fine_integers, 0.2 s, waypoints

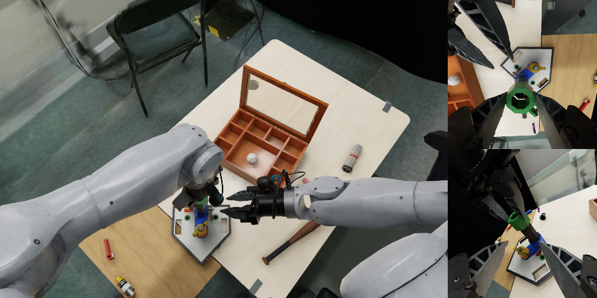R 308 -149 128, 53 77 -36, 54 -63 -56, 53. L 356 -93 143, 1 0 -100, -31 95 -1, 44. Camera 91 -19 902, 41 -23 -88, -48 -88 0
30773,-14914,12772,-20501,-3419,-9869,5312,35617,-9277,14317,-4990,30961,-83,4381

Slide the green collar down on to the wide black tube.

30791,-14933,12772,-20500,-3413,-9846,5305,35688,-9144,14007,-5006,31034,-228,0
